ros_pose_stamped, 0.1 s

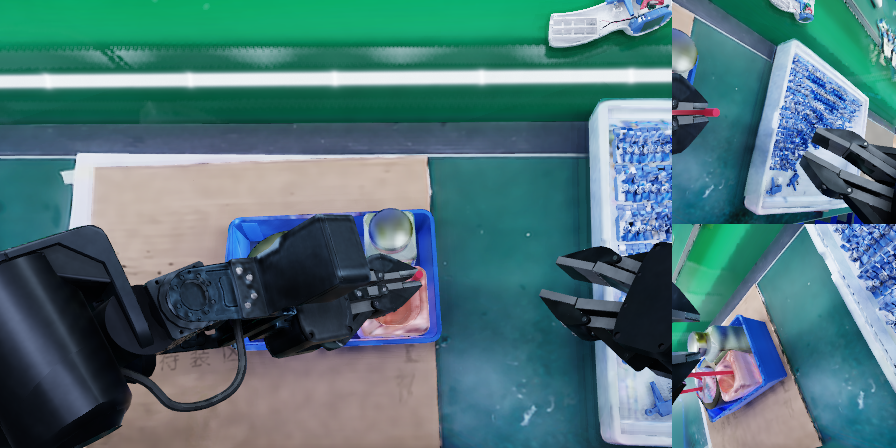R 265 -150 206, 31 56 -77, -87 49 0, 24. L 273 -16 173, 21 -76 -61, -97 -26 -1, 4. Camera 157 4 844, 24 5 -97, 1 -100 -4
right_pose: {position: {x: 0.2652, y: -0.1504, z: 0.2058}, orientation: {x: -0.477, y: 0.811, z: 0.171, w: 0.292}}
right_gripper: {position: 0.0238}
left_pose: {position: {x: 0.2733, y: -0.0156, z: 0.1734}, orientation: {x: 0.711, y: -0.547, z: 0.352, w: 0.267}}
left_gripper: {position: 0.0040}

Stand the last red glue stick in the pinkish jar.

right_gripper: {position: 0.0241}
left_pose: {position: {x: 0.2711, y: -0.0144, z: 0.1590}, orientation: {x: 0.713, y: -0.548, z: 0.347, w: 0.268}}
left_gripper: {position: 0.0000}
